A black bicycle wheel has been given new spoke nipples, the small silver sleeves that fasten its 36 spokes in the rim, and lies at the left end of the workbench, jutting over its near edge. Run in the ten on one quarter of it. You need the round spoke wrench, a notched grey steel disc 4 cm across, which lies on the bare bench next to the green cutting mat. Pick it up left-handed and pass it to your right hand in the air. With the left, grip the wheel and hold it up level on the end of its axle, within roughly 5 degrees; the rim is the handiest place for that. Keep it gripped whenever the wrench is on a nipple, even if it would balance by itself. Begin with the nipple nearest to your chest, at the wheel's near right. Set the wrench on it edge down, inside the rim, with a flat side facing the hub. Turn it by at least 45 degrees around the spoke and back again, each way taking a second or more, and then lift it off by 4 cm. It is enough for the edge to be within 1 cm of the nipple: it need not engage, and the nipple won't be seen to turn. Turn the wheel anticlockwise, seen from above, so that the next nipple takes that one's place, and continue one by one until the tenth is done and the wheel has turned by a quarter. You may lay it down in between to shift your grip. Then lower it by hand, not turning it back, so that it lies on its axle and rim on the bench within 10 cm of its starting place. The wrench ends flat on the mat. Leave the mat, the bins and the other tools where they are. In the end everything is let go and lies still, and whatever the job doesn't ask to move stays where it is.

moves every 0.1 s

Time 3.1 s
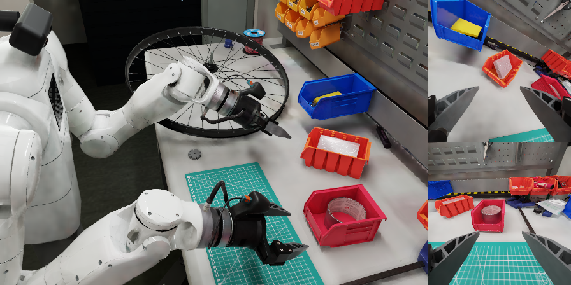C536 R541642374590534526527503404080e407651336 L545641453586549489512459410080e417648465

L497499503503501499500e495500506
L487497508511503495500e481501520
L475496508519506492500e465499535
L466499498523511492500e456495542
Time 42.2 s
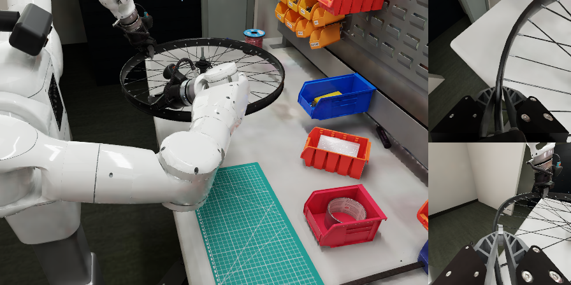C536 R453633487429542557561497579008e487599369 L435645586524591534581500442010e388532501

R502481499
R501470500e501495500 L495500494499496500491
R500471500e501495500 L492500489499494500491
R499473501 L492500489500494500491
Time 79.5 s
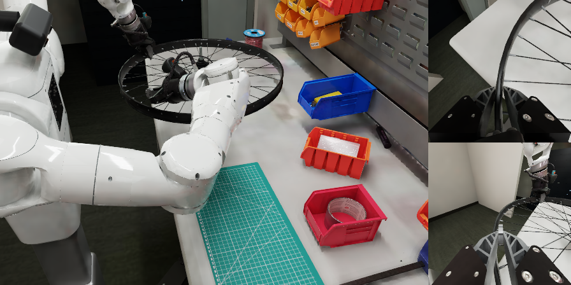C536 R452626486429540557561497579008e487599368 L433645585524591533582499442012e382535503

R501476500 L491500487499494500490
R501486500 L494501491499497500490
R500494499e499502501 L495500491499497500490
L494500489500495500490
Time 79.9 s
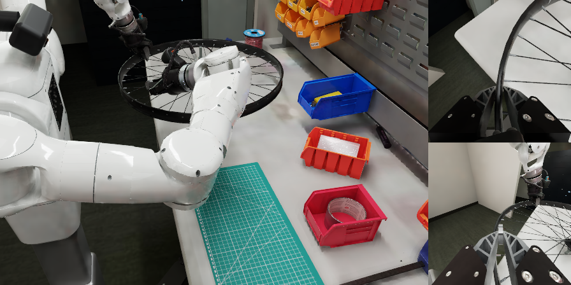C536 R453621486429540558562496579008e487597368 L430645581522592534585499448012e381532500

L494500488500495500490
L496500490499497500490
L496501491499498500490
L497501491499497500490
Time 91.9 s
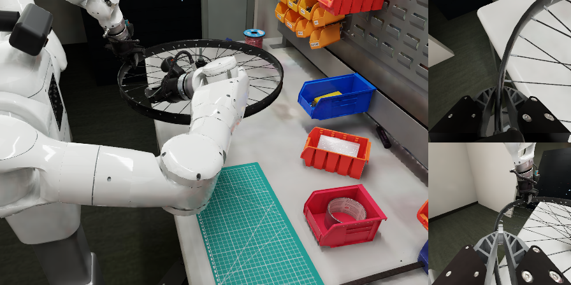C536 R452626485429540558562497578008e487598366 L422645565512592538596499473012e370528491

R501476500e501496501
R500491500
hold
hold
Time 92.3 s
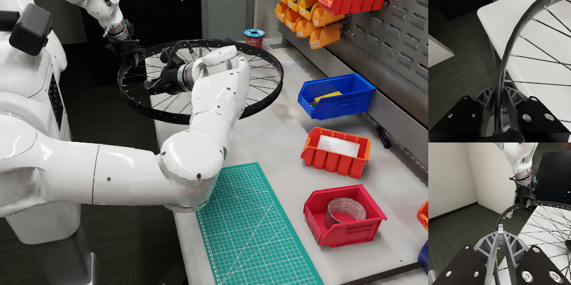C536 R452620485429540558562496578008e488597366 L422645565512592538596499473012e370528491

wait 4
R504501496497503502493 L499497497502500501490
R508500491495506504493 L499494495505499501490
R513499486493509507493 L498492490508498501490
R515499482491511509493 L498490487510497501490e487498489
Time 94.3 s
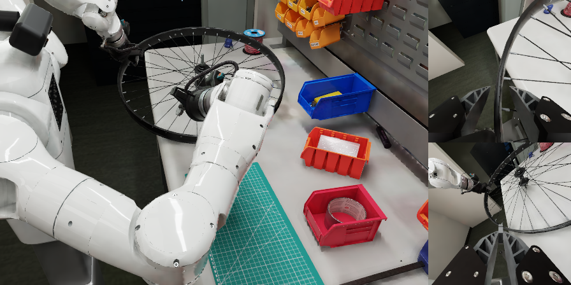C536 R477622456453549573579561510008e485597331 L422638555507582557598506479036e359530485

R518506480491511506493 L497474495
R517509481491510506493 L496465500
R513508484492508505493e497478488 L496464505e483503485
R517510482491509506493 L496466509e484506491
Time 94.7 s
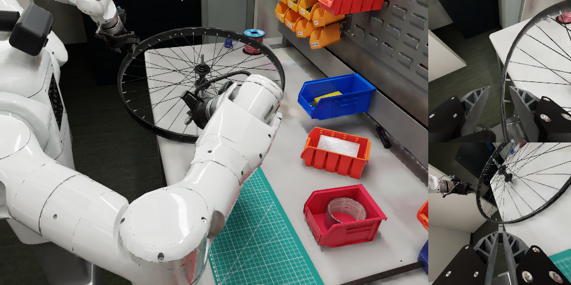C536 R483624449457553573574567494008e484590324 L420627554506582557597507479036e355529478

R521511479490512508493 L498468510
R524515475489513508493 L498479509
R524517474489513508493 L498491506
R525518475489513508493 L497498502e492510507
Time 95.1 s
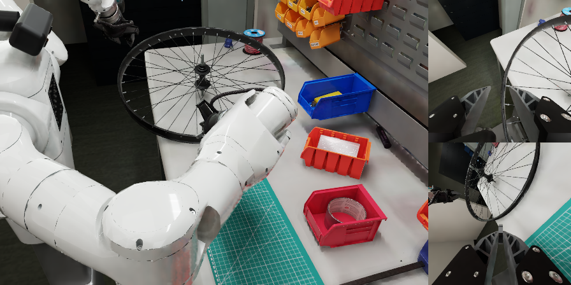C536 R492630439463559572560574469008e482581319 L420620556507582557598507479036e352530476

R525519475489512508493e496477496 L497499502e490513509
R517513483493508505493
R518515482493508504493
R520517480492510506493
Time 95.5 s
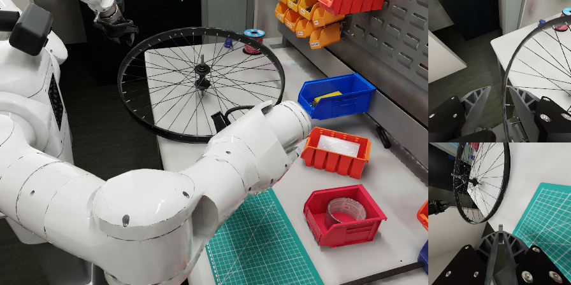C536 R499636432467564569548575454008e481575318 L420620557507582557598506479036e350532478

R519515482493508505493 Le492512508
R517517483493508505493e500487504 Le491514510
R518521481491509506493 L502500499
R518521482492508505493
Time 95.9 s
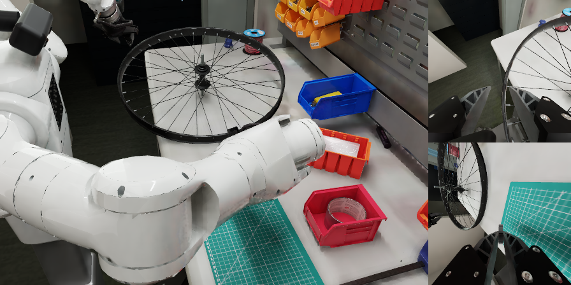C536 R506643425469569566535572441008e481571319 L420619557507582557598506479036e348535479

R513521487495506503493
R510525490496505503493 Le494512508
R506523494497503502493 Le493513510
R503518498 L503501499
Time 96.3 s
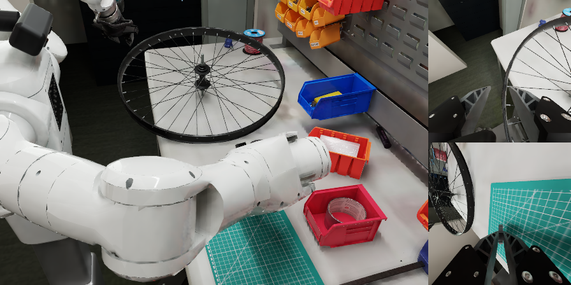C536 R509651421470571564530570436008e482572321 L420619557507582557598507479036e347537481

R501510501
R501506501e502495505
R501502501501500500515e501493505 Le496509506
R502502498499500499515 Le496508506
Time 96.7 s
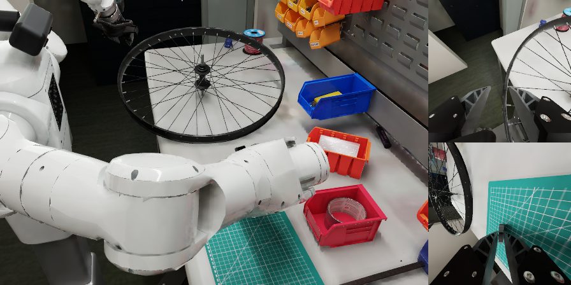C536 R509654421470570564529571436015e482571322 L420619557507581558598507479036e346539482

R503501499499501499512
hold
hold
hold
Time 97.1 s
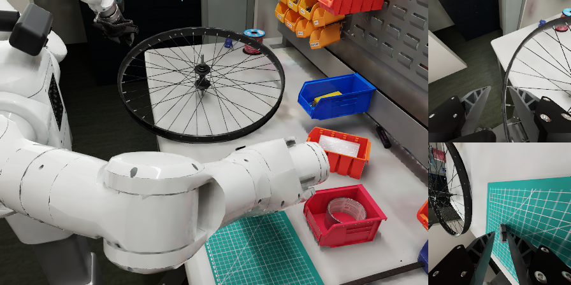C536 R510654421471571564529571435022e482571322 L420619557507581558598507479036e346539482

hold
R502500497
R503500494
R505500490
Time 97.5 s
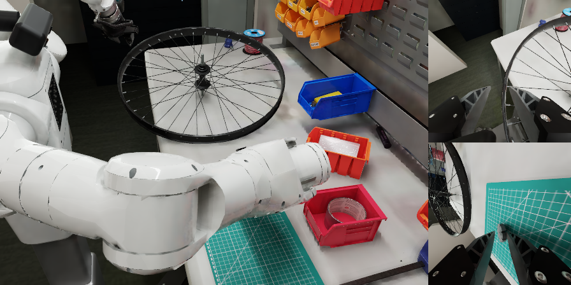C536 R510654420471571564530570435022e482571322 L420619557507581558598507479036e346540482

R506500488 Le497508505
R507498486 Le496510506
R507496484e498487502
R508487483
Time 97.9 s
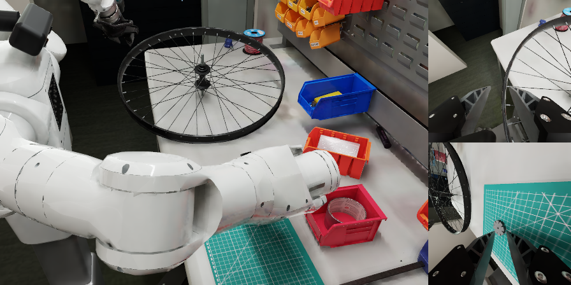C536 R512652415470570565529571436022e481568321 L420620557507582557598507479036e345542483

R508481484
R506485490e497473511
R503487493e497477511 Le496511506
R502487495 Le496512507
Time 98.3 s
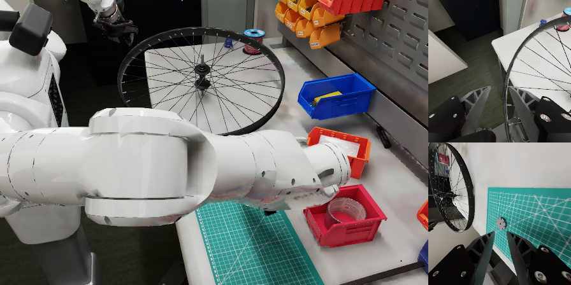C536 R514646411471571564529571436022e479557325 L420619557506581558598507479036e344543484

R502485497
R500488498e497483511
R500491498e498485511
R501494496
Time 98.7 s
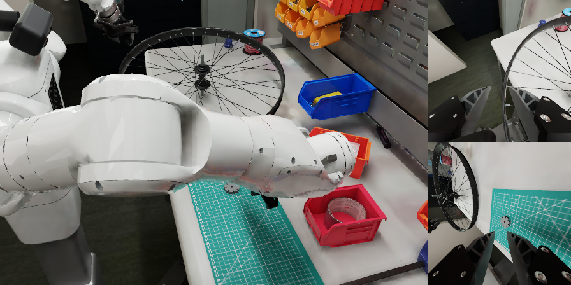C536 R515641411471571564530570436022e478551328 L420619557507581558598507479036e343545485

R501493497 Le497510506
R500492499 Le497511506
R500493499e498489511
R500495499e498489512
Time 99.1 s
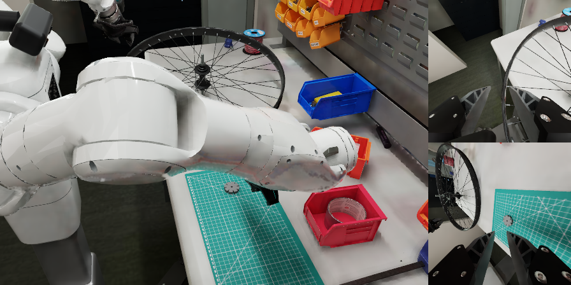C536 R514638411471570565529571436022e477549329 L420620557507582557598507479036e343547486

R502499497
R501500498
hold
hold
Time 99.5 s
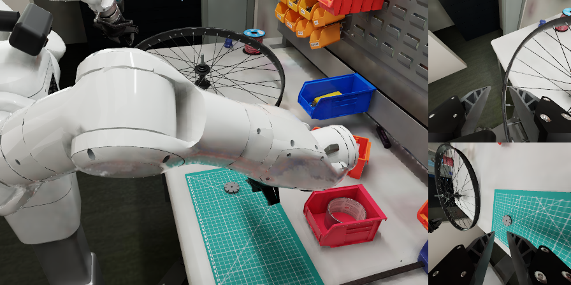C536 R515638410471571564530570435022e477547331 L420619557507582558598507479036e343547486

hold
hold
hold
hold
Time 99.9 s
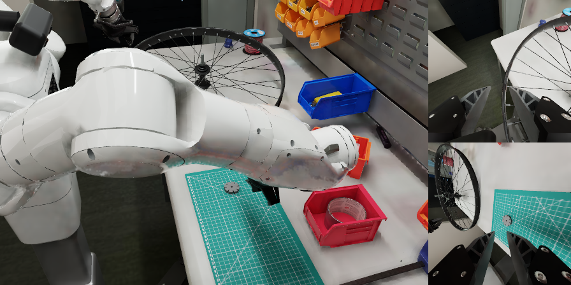C536 R515638410471571564529570435022e477547331 L420619557507582558598507479036e342547486

hold
hold
hold
hold
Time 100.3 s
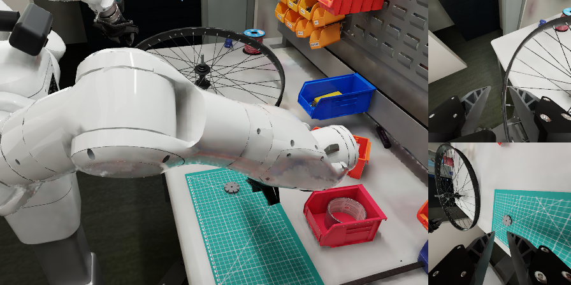C536 R515638410471571564529570435022e477547331 L420619557507582558598507479036e342547486

hold
hold
hold
hold
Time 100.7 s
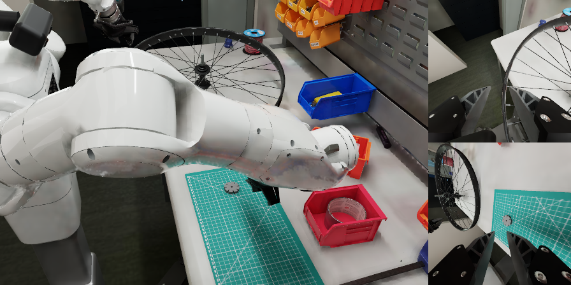C536 R515638410471571564529570435022e477547331 L420619557507582558598507479036e342547486

done
